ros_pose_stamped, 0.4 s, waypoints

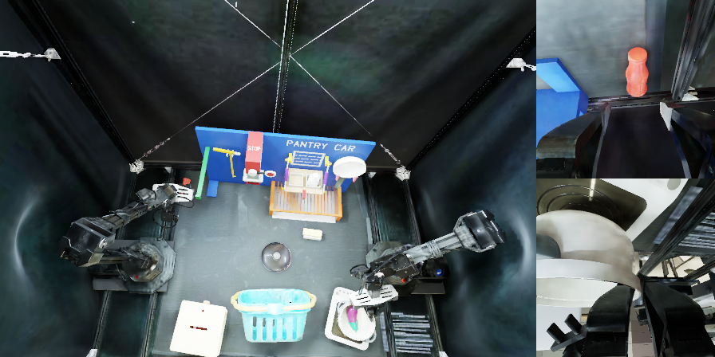R -180 -334 115, -55 -12 -83, 21 -98 1, 2. L 304 367 73, 51 -7 -86, 13 99 -1, 48. Camera -231 66 1244, 45 -4 -89, 1 -100 5
right_pose: {position: {x: -0.1798, y: -0.3336, z: 0.1148}, orientation: {x: 0.950, y: 0.098, z: -0.294, w: 0.034}}
right_gripper: {position: 0.0018}
left_pose: {position: {x: 0.3039, y: 0.3669, z: 0.0731}, orientation: {x: 0.060, y: 0.962, z: -0.021, w: 0.265}}
left_gripper: {position: 0.0484}

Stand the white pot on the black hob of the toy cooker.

right_pose: {position: {x: -0.1798, y: -0.3335, z: 0.1153}, orientation: {x: 0.950, y: 0.099, z: -0.295, w: 0.039}}
right_gripper: {position: 0.0000}
left_pose: {position: {x: 0.2984, y: 0.3728, z: 0.0678}, orientation: {x: 0.057, y: 0.965, z: -0.017, w: 0.256}}
left_gripper: {position: 0.0495}
